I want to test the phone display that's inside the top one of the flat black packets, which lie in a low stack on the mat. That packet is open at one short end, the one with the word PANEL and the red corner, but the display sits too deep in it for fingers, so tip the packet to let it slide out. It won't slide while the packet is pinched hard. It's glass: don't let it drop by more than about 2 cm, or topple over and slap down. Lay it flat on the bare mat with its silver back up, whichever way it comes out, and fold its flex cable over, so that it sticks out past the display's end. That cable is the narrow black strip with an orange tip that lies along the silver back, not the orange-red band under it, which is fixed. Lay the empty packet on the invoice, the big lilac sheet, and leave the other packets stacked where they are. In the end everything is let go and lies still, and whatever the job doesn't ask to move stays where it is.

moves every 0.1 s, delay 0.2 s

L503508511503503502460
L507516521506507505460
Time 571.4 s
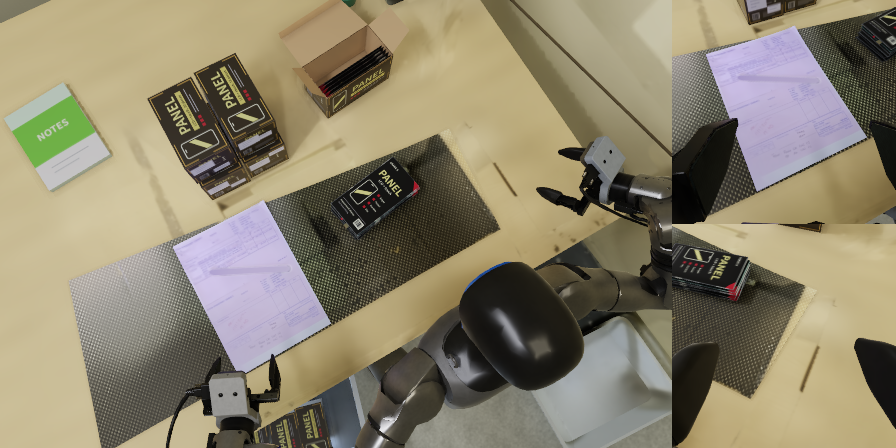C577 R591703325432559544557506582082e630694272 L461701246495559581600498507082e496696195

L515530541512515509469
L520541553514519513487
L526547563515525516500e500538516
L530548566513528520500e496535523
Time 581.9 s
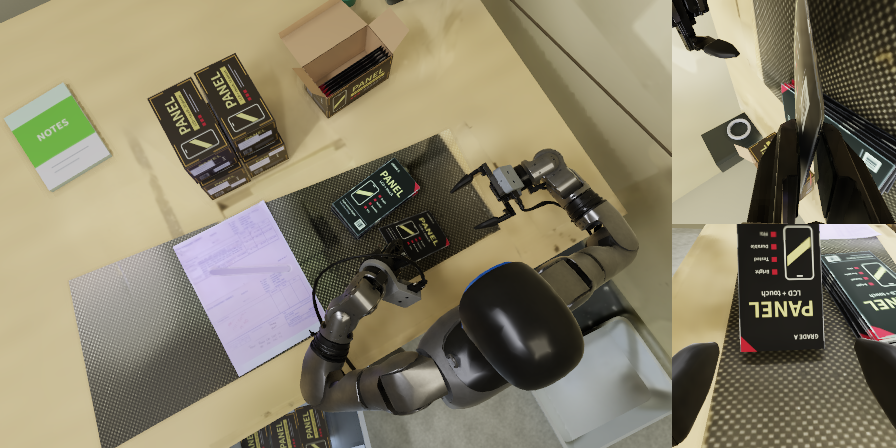C577 R558736317417533455453502588082e619712293 L525732295547556568447580470009e488724231

hold
L500500500500500501514
hold
L500500500500500500496
L500500499500500500489
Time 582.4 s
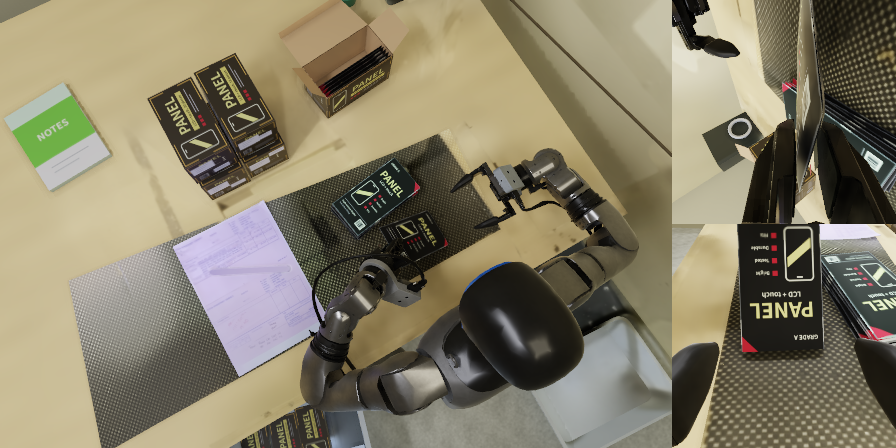C577 R558736318417533455453502588082e619712293 L525732295547556568447580471011e488724231

L500500499500500500495
hold
hold
hold
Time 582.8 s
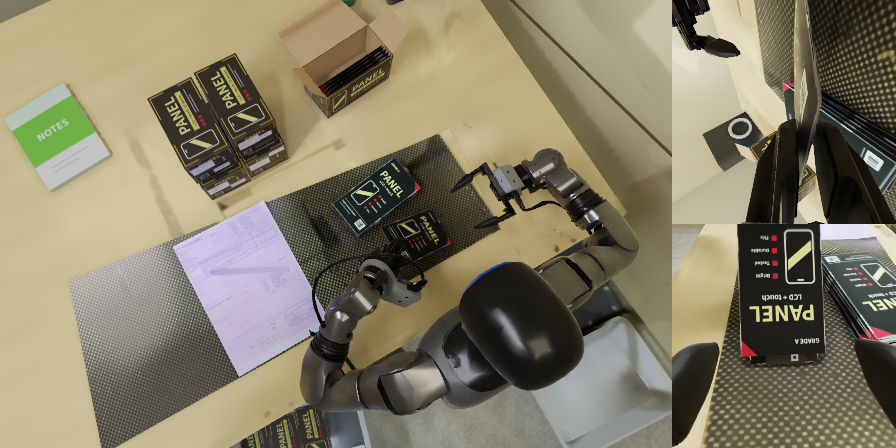C577 R558736318417533455453502588082e619712293 L525732295547556568447580471010e487723231

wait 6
L494495497
L487489493
L483484491
Re502491503 L482482490
Re503489504 L482482490500500499500
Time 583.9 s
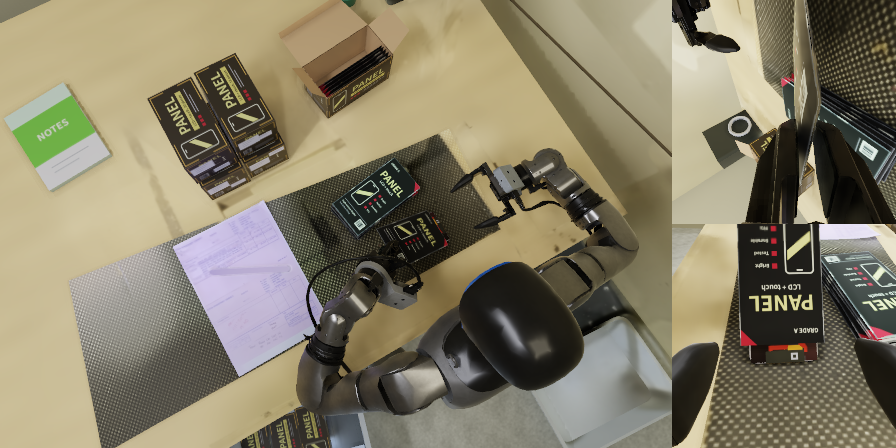C577 R558736318417533455453502588082e619712293 L522730294546556568447579471010e486721229

L481482491
R494506496 L480489491501499496500
R489509494 L480496491503499493500
R485512491501498499500 L481508492505499490500
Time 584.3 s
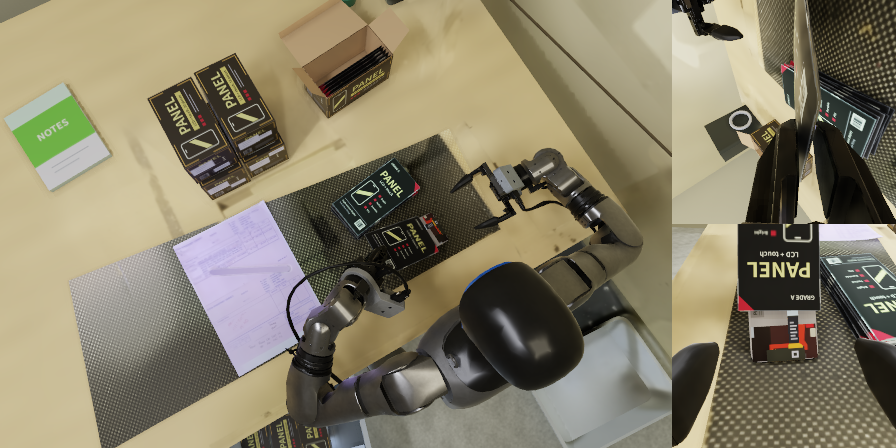C577 R558736317417533455452502588082e619710294 L515724290547557568447579470010e483716224

R484513490 L483515493508500489500
R484514489 L484520494508500490500
R485513489e495502505 L485520494507500491500
R491509493e497499505 L490513496504500495500
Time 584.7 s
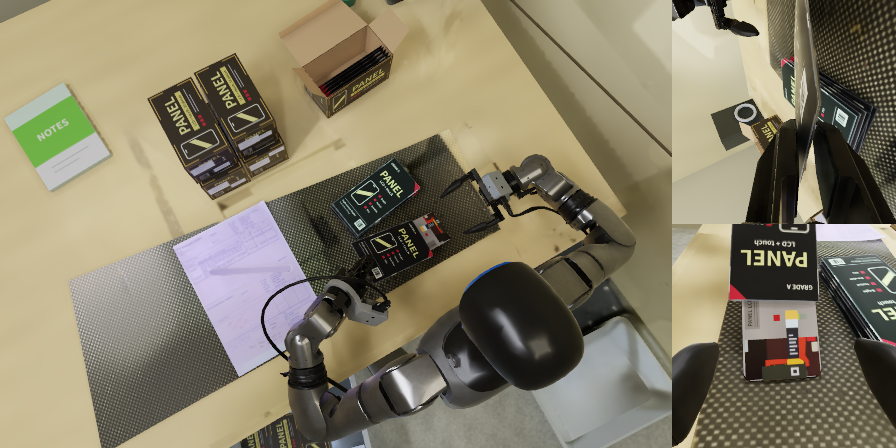C577 R553738315417533454452501588082e618712294 L511727287552548570457586473010e487718219

R496505495 L495507498
R499502497 L498502500
hold
hold
